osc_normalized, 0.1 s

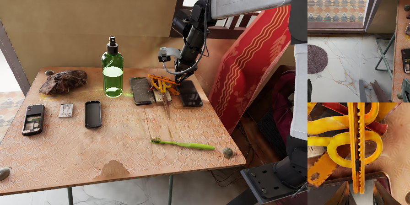R 396 -235 47, 4 14 -99, 96 -27 0, 27. L 272 446 309, 46 0 -89, 2 -100 1, 98. Camera -84 33 402, 68 -27 -68, -24 -96 14

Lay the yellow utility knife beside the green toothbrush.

[0.002, 0.001, 0.002, 0.000, 0.000, 0.000, 0.43, 0.000, 0.000, 0.000, 0.000, 0.000, 0.000, -1.00]
